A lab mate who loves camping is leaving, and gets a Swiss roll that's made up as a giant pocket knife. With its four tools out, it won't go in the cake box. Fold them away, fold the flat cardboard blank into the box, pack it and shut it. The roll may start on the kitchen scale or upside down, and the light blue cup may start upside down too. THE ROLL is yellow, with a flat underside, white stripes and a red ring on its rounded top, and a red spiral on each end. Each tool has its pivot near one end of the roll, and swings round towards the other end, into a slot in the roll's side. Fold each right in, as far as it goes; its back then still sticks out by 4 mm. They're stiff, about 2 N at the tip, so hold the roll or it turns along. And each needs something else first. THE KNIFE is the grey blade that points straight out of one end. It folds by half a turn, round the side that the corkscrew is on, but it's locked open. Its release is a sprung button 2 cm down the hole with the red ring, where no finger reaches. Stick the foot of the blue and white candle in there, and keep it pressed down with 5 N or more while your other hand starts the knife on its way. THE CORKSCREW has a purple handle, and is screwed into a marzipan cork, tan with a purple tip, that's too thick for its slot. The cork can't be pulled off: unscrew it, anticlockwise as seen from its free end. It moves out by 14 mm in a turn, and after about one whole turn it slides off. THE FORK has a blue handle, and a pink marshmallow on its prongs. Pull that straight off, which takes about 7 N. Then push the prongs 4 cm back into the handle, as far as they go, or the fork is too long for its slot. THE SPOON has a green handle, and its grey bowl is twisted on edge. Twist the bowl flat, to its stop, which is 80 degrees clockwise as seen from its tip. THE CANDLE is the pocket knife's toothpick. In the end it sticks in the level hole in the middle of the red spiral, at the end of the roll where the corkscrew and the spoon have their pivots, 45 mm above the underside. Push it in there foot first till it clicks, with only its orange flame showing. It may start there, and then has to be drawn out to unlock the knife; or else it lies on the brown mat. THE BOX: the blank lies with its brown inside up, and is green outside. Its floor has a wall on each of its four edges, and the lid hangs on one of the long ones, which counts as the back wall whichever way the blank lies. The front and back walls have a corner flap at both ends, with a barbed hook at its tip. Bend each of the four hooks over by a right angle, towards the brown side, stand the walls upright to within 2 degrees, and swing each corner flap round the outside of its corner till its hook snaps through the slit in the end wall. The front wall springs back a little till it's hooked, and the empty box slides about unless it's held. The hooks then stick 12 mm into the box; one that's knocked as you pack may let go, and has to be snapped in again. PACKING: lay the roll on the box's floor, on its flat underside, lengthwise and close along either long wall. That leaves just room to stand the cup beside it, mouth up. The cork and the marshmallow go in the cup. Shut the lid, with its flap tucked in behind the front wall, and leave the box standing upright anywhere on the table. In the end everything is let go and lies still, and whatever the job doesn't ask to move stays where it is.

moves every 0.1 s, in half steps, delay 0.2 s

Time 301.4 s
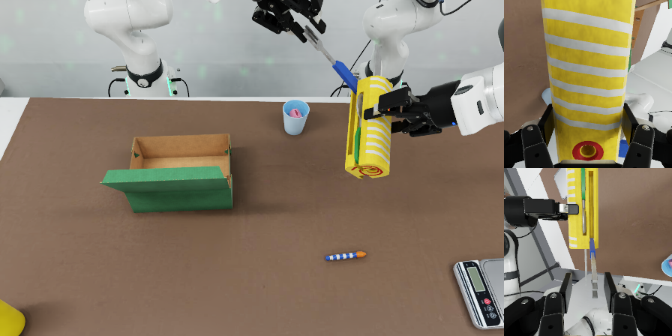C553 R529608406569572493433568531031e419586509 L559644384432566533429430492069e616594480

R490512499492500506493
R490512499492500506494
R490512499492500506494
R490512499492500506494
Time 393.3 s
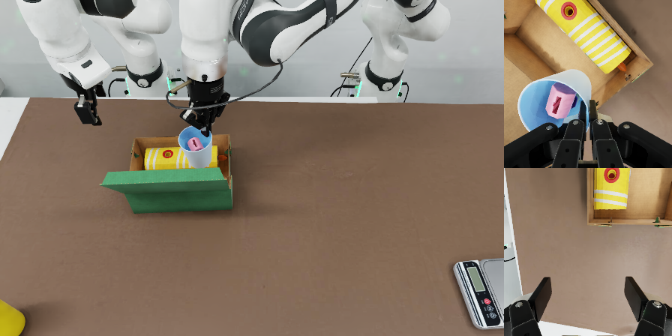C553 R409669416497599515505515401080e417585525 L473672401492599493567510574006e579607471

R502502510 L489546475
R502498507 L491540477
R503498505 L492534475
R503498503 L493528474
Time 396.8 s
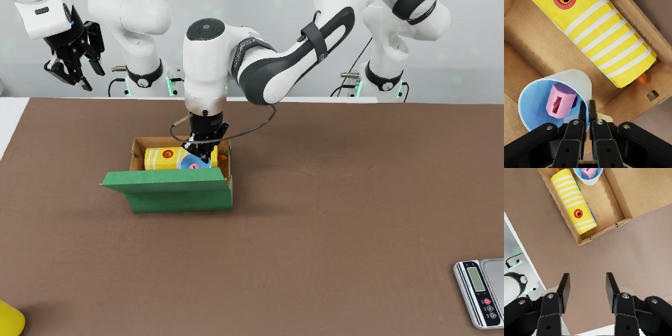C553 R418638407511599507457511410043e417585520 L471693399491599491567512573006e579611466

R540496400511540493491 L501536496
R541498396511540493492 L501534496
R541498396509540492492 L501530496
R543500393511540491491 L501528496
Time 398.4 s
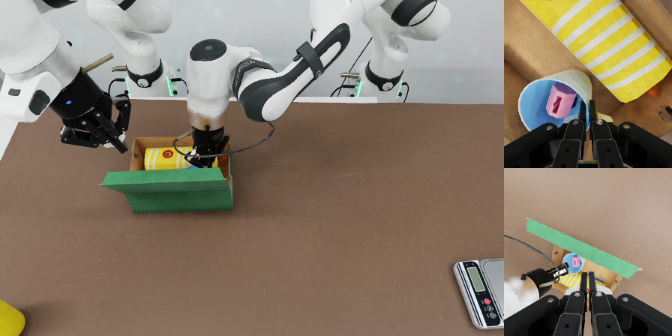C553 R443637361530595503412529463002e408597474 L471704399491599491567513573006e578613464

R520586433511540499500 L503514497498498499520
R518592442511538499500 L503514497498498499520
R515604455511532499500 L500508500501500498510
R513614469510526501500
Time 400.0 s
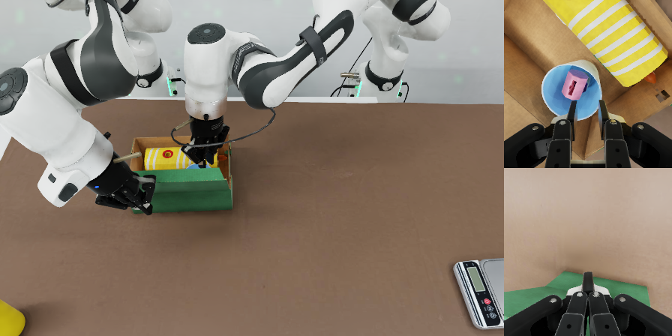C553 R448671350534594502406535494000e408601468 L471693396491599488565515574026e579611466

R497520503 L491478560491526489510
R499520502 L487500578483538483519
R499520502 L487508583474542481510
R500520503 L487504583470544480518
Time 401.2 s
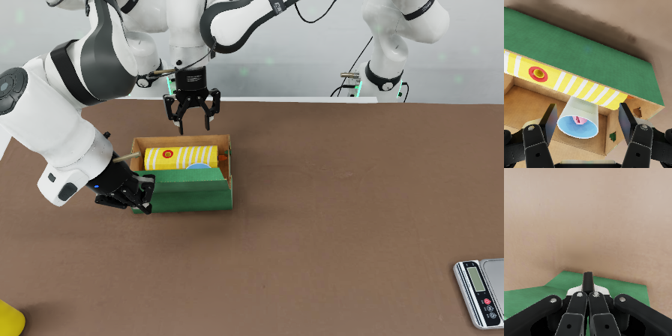C553 R448672351534594502406534495000e408601468 L462692421499591457593516533068e575604480

R503512500 L500502562469536466505
R502512501 L505526544475528471507
R502512501 L509546523481520476500
R503512500 L510546503489510483500
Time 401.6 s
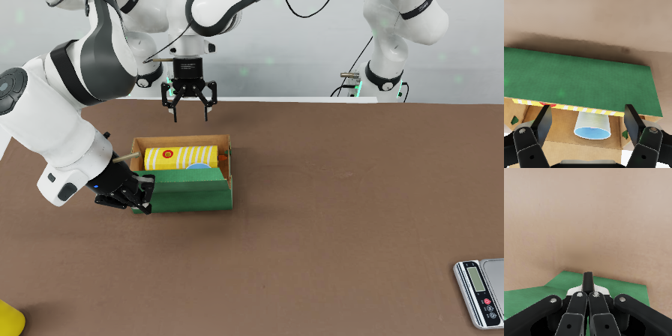C553 R448672351534594502406534495000e408601468 L459695432500583444599508512078e572604483

R503512500 L512550486493504489500
R502512501 L508546478497500495500
R502512501 L505540478
R502512501 L501532483
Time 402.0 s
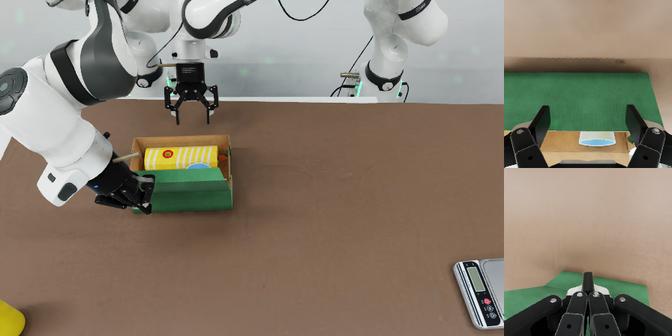C553 R448672351534594502406534495000e408601468 L460703434502580439600501505080e569606484

R503512500 L501516483
R503512500 L501504480
R503510500 L501494477
R503510500 L499490476
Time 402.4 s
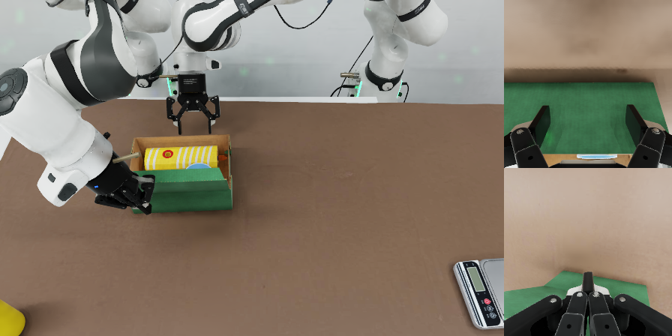C553 R448672351534594502406534495000e408601468 L460709431503580440600500504080e568608482

R503508500 L498490475
R503508500 L498490472
R503506500 L498490475
R501506498 L495490481
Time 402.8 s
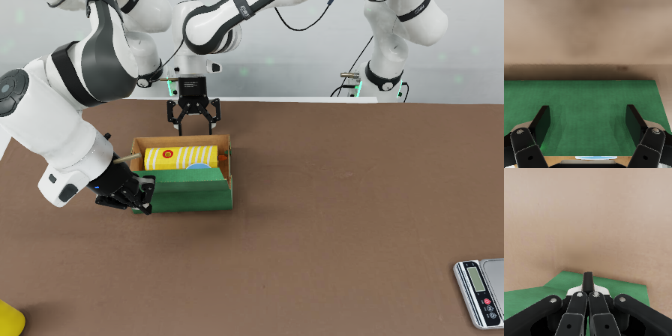C553 R448673351534594502406534495000e409601468 L461709429503579439600500505080e568608481

R501506498 L494490485
R501504498 L493490489
R501504498 L495492491
R501504498 L495492491
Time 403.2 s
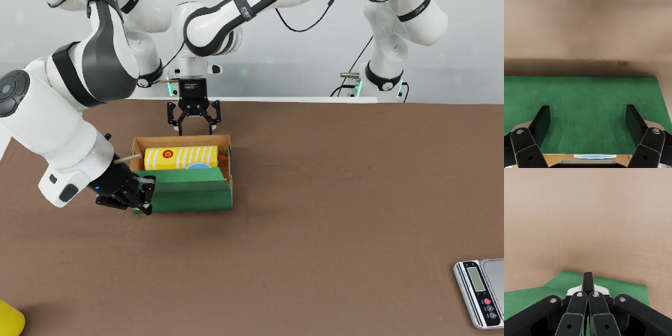C553 R448673351534594502406534495000e409601468 L461709427503579439600501505080e568608481

R501504498 L495492491
R503504500 L495492491
R503504500 L495492491
L495492491
L498494493
L498498496
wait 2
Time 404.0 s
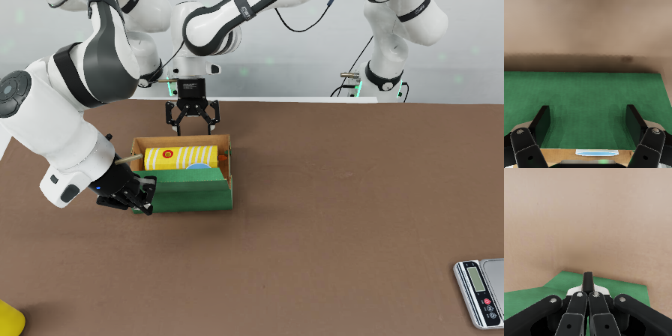C553 R448673351534594502406534495000e409601468 L460708426502579439600502506080e568609481

hold
hold
L503496500
L503498500
L504498501
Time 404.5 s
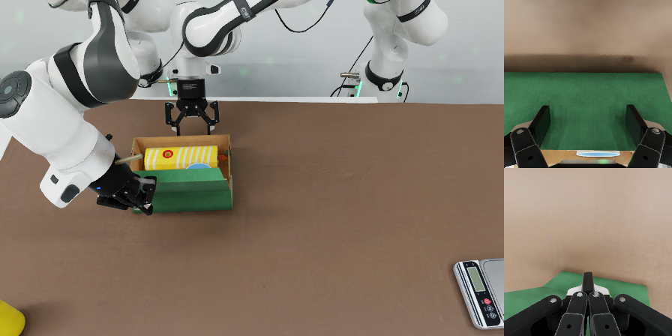C553 R448673351534594502406534495000e409601468 L460708426502579439600501505080e567609480

L504498501
L504498501
R499490520 L505498497
R498478543 L506498490
R494466563 L505500491
R490454580 L504500493
R487452591 L504500495
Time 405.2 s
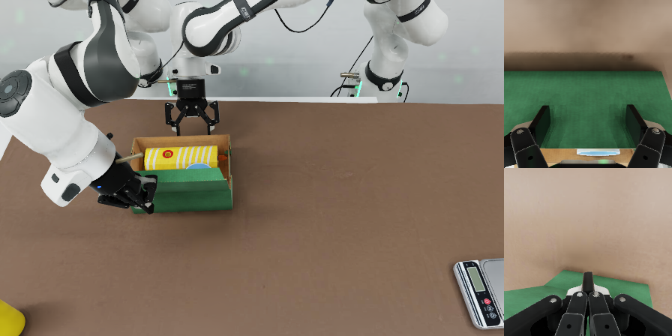C553 R449673353534594503406535495000e409600470 L460708425502579439600501505080e567609480

R486456598
R485468605
R484476606
R485486608 L503500497
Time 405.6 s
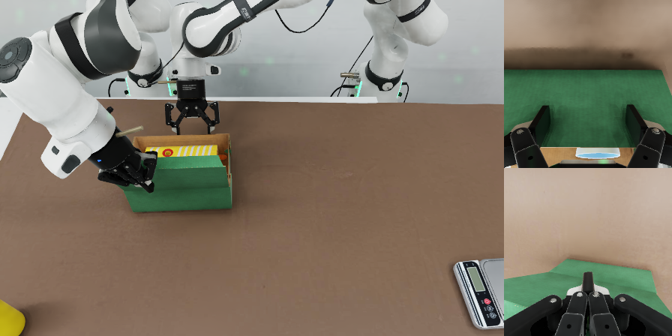C553 R448666362535594502406535495000e410594479 L460708425503579439600500505080e568609480

R485492608 L503500497
R485500608 L504500495
R485506608 L504500495
R485514608 L504500495
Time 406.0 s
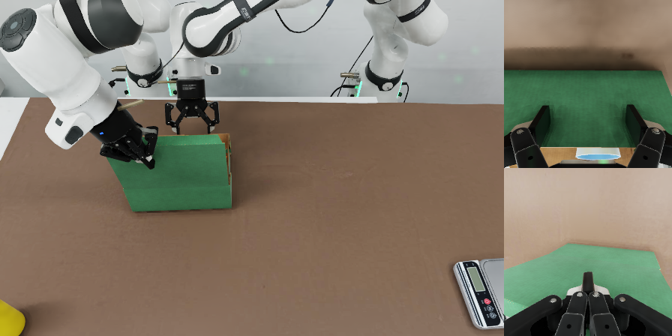C553 R448663374535594502406535495000e412589491 L460708425502579439600500505080e568609480

R485522605 L504500495
R485532605 L504500495
R485540605 L504500495
R486548601 L504500495
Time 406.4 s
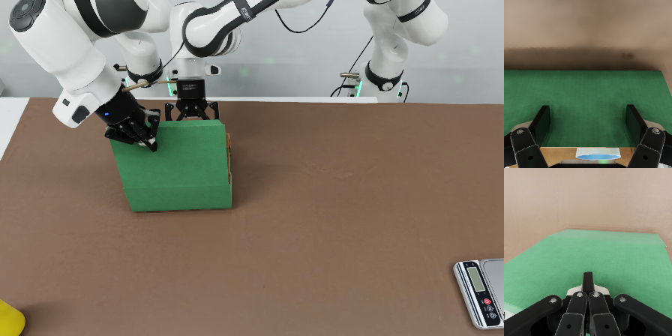C553 R447664386535594502407535496000e413586503 L460708425502579439600500505080e568609480

R486554598 L503500497
R487560591
R489564588
R491570582
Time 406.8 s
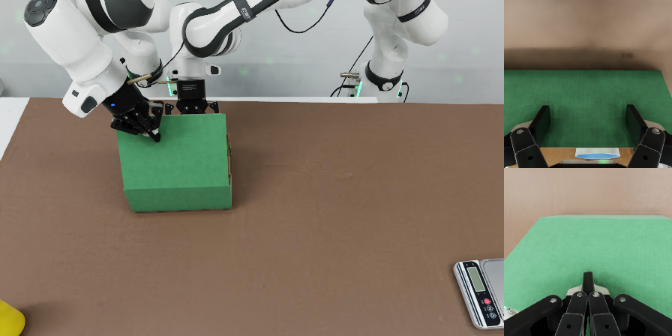C553 R446670397535594501407535496000e415585513 L460708425503579439600500505080e568609480

R493574577
R495574569 L499488507
R495572561 L498474514
R497566553 L498458514
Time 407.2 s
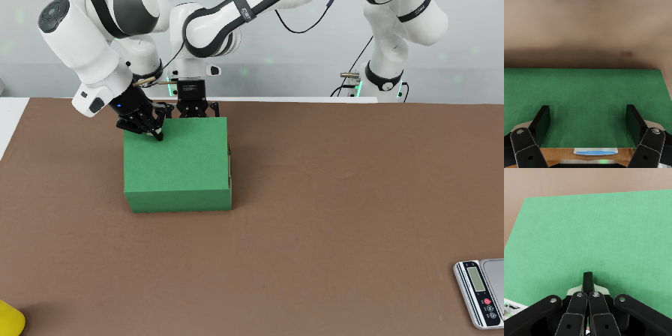C553 R445680405535594501406535496000e416585519 L461708424503579439600500505080e568609480

R498562546 L500444513
R499544536 L503446505
R498528530 L507452498
R501514524 L511466491
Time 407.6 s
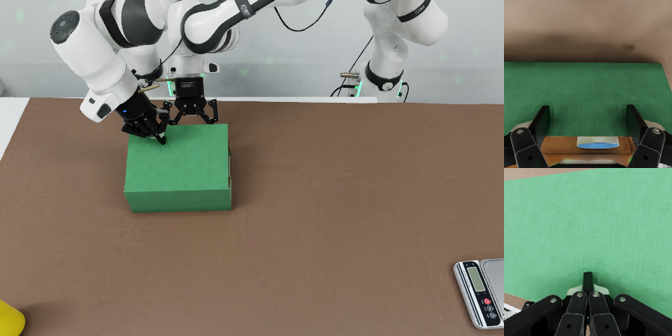C553 R445689410535594501406535497000e416585521 L459704424503578438600500505080e568609480

R502506520 L513478485
R503504518 L513486488
R503504518 L513492497
R502514520 L510492503
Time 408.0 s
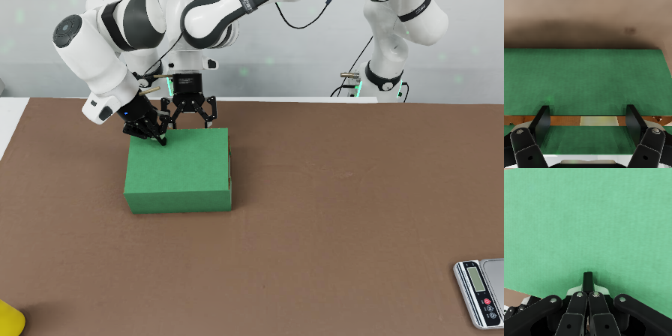C553 R444691411535594501406535497000e416585521 L459700422503578437600500505080e569608481

R503524521 L509492505
R502534523 L509492505
R503544524 L509492505
R502540523 L509494505
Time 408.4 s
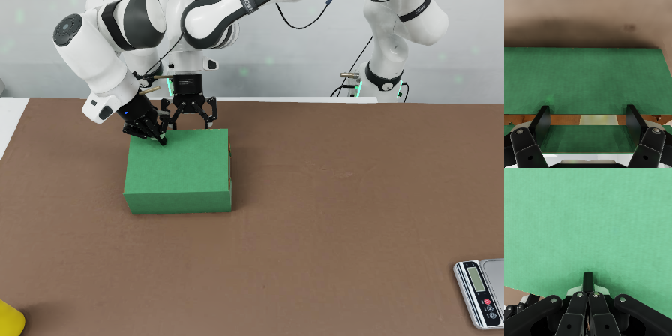C553 R444691411535594501406535496000e416585522 L459700421503578437600500505080e569608480

R503530518 L509494505
R503530515 L508492528
R503534515 L507492548
R504538514 L524478567
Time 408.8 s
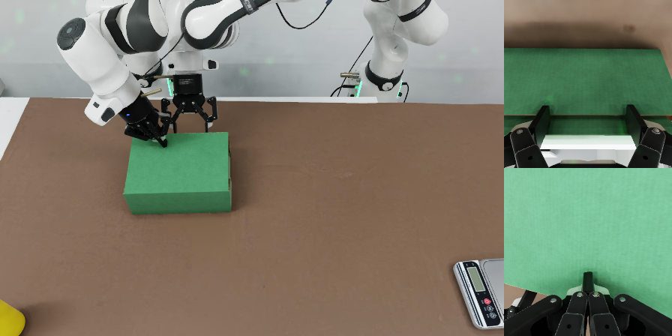C553 R444694412534594500406534496000e416585522 L459700421503578438600500505080e569608481

R504538511 L543464583
R506532505 L555458580
R507530504 L573448575
R507530501 L585442569
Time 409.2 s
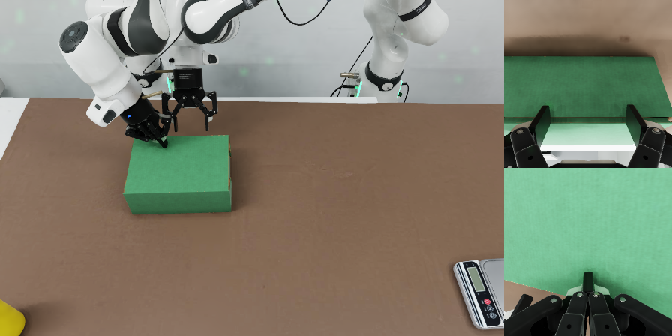C553 R444697413534594501406534496000e416585522 L460699427503579439600500504080e570606482

R507532501 L595442567
R507530501 L577458552
R507530501 L557446540499500502507
R507530501 L538434532500502500507
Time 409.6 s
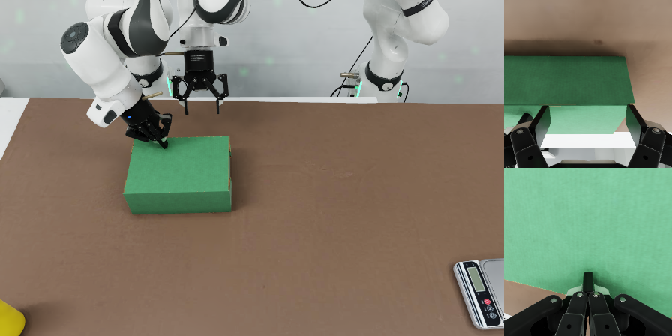C553 R444697414534594500406534496000e416585522 L468691434504579439600499505080e577599489

R507530501 L525424526502502501507
R507530501 L520442522
R507530501 L517464520
R507508501 L513486522
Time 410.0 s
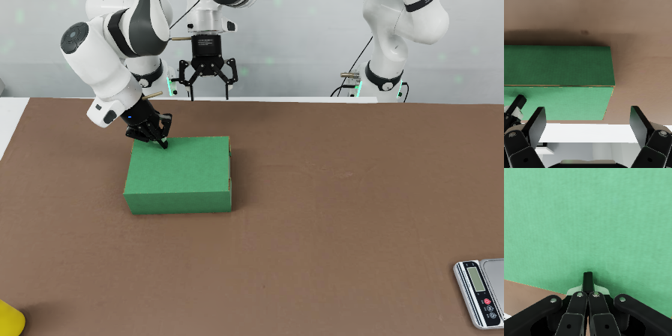C553 R444697414534594500406534496000e416585522 L473681437504578438600500506087e583594496

R507486501 L512500520
R496458499 L512504520
R483432499 L512504520
R480424496 L510504522
